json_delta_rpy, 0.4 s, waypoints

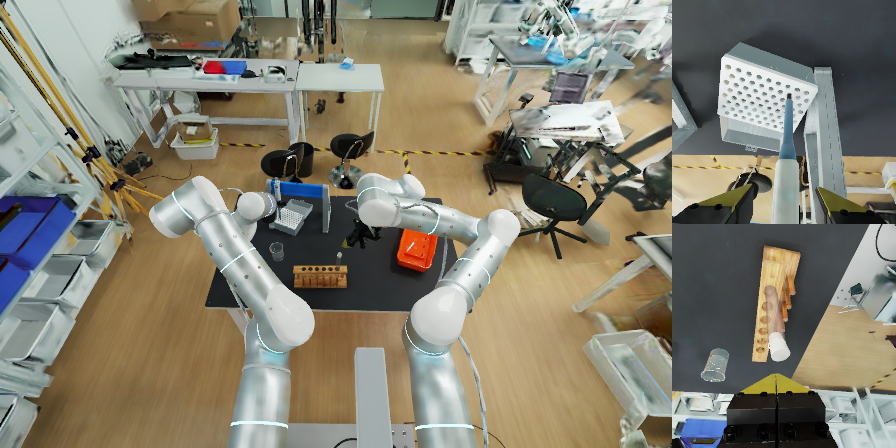R 622 2 272, -10 60 -80, -99 -17 0, 0. L 905 325 212, 70 -5 -72, 6 100 -1, 39. Camera -80 48 1269, 63 -1 -77, 1 -100 2

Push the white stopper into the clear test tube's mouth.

{"right": {"position": {"x": -8.5, "y": 20.5, "z": -15.3}, "rotation": {"roll": -0.5, "pitch": -0.1, "yaw": 0.3}}, "left": {"position": {"x": -0.1, "y": 0.1, "z": -0.2}}}
